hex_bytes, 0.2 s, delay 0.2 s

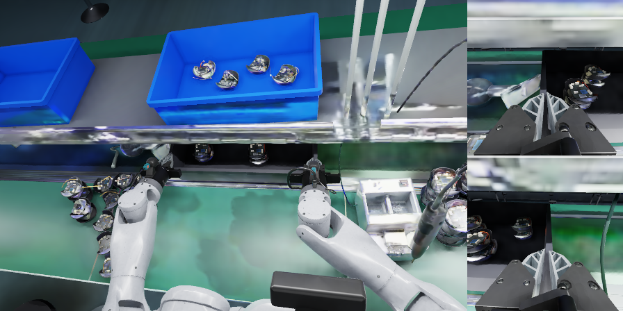R 59 863 494, 13 39 91, 99 0 -14, 5. L -417 858 564, 13 38 91, 99 -1 -14, 4. Camera 987, -19 83 53, 98 22 0

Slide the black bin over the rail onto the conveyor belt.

82D7FA889800800800FFF8347F788A7F6813808FFF
